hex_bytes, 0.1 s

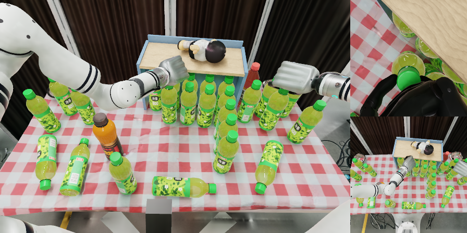R 369 477 523, 11 98 18, -86 1 51, 29, tips -33 98 110, -52 121 132, -44 85 76, -55 85 59, -71 83 44. L -22 492 569, -13 98 17, 80 0 60, 30, tips 27 97 111, 49 122 134, 51 84 90, 60 82 69, 72 87 49. Camera 704, 0 76 65, 100 0 0

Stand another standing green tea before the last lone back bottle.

8027FE804800800800FFF8008008008008008008008008008008008008008008007F68057FE7FF7EC7FCFFF800800800800800800800800800800800800800800800
